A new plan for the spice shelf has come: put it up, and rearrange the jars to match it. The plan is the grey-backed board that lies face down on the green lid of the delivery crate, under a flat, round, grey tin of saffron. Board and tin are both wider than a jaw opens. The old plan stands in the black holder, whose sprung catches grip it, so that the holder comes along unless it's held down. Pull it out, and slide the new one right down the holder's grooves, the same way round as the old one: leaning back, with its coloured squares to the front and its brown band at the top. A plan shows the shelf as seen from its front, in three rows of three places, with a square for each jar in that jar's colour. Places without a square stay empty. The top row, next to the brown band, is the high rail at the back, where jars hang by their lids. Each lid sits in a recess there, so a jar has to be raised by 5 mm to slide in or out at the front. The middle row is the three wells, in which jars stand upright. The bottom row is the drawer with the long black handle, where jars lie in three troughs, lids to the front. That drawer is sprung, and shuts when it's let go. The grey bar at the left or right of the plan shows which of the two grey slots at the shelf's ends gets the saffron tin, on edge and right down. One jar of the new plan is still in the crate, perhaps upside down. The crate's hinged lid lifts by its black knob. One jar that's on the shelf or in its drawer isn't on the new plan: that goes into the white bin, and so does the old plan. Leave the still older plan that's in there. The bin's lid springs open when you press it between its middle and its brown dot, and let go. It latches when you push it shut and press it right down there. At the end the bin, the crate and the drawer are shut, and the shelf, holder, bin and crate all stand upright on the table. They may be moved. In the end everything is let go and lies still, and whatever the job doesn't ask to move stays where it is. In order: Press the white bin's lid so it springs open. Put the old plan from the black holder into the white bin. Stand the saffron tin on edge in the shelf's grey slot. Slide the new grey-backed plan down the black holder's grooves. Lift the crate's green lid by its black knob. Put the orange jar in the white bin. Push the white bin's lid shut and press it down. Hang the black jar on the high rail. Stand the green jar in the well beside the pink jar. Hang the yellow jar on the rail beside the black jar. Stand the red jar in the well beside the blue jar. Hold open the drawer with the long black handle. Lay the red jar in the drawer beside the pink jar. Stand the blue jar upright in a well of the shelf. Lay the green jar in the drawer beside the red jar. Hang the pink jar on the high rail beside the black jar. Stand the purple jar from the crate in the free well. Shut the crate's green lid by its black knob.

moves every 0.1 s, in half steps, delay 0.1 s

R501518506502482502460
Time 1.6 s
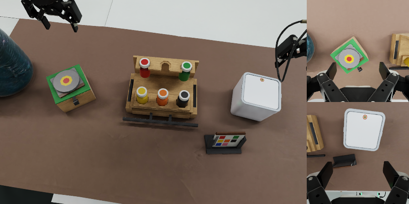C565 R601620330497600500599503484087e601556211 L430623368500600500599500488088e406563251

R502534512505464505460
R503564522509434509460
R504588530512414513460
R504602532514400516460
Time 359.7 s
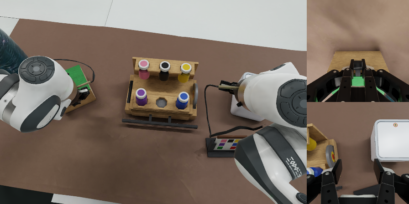C565 R568639325515583554596500473058e591555182 L428677329488597522412500453019e403555218

L499498504
L499498504
L501498504
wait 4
L500500500500500500526
L500500500500500500526
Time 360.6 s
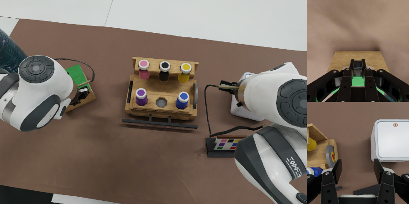C565 R568639325515583554596500473058e591555182 L427677330488597522412500453019e403555218

L500500498500500500526
L500500498500500500517
L499502496498500500505
L499502496
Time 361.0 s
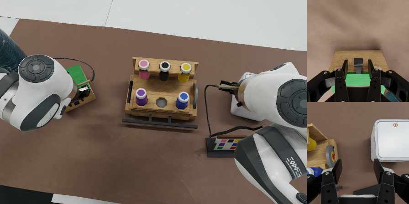C565 R568639325515583554596500473058e591555182 L427676330488597523412500453045e403555218

L499502496
L499502496
L499502496
L499500496
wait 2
L505470491
L508440485
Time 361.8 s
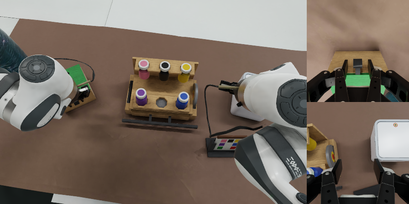C565 R568639325515583554596500473059e591555182 L427677330487597522412499453045e403555218

L513412478
L518394469
L514414470
L509444473503504496500
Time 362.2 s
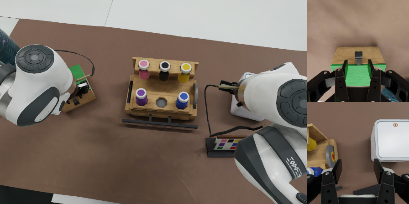C565 R568639325515583554596500473059e591555182 L428667329485597521413497451045e403555214

L505474479501504494500
L504492481499504494500
L504500481497504494500
L504500481497504494500
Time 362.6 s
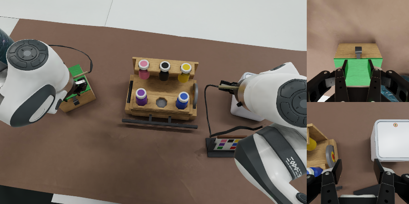C565 R568639325515583554596500473059e591555182 L429662329485596523413498451045e402555209

L504498483
L502494486
L501494490
L499494494
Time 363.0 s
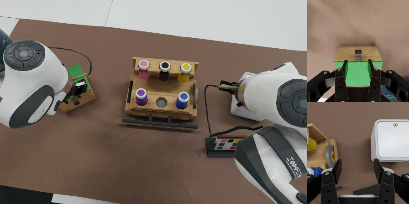C565 R568639325515583554596500473059e591555182 L429663327488597521412499453045e401555208

L498496498
hold
hold
hold
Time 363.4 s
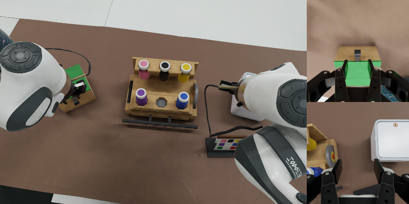C565 R568639325515583554596500473059e591555182 L429662326488597522412500453045e401555207

L500504502
L500502502
L500502502
L500502502
L503502504
L503502504
L503502504
L503502504
L503502504
L503502504
L503502504
L503502504
L503502504
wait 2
L503498504
hold
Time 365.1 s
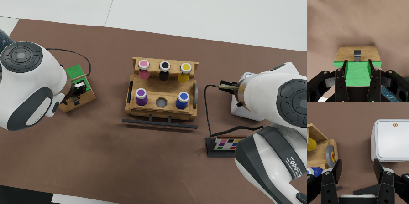C565 R568639325515583554596500473059e591555182 L429662326488597522412500453045e401555207

hold
hold
hold
hold
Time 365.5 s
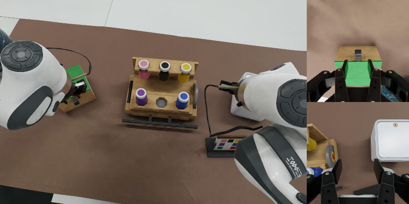C565 R568639325515583554596500473059e591555182 L429662327488597522412500453045e401555207

done
